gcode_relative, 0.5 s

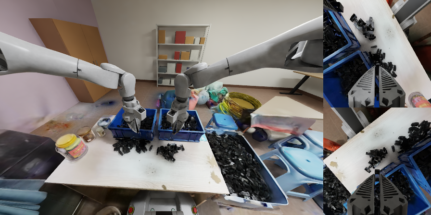R 446 -76 173, 1 1 -100, 63 78 2, 18. L 450 183 169, 0 -1 -100, -83 56 -1, 13. Base. Camera 51 24 643, 81 -1 -59, 0 -100 1

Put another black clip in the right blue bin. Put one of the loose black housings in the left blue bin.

T1 G91 G1 X30.4 Y-0.8 Z19.1 A0.0 B-0.8 C1.1 S0.0
T2 G91 G1 X31.9 Y4.6 Z19.1 A0.1 B-1.1 C-3.8 S0.0
